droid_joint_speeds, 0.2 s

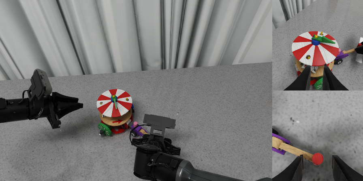R joints 53 91 -63 -42 63 89, 296 -132 51, 57 -23 -79, -34 -94 3, 37. L joints -1 90 -76 -68 64 87, 374 116 193, 37 -83 -43, -91 -41 0, 14. Camera 2 -30 654, 66 -7 -75, -10 -99 0

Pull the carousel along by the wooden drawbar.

[-0.03, 0.00, 0.03, 0.00, -0.04, 0.00, 0.63, 0.00, 0.00, 0.00, 0.00, 0.00, 0.00, 0.86]
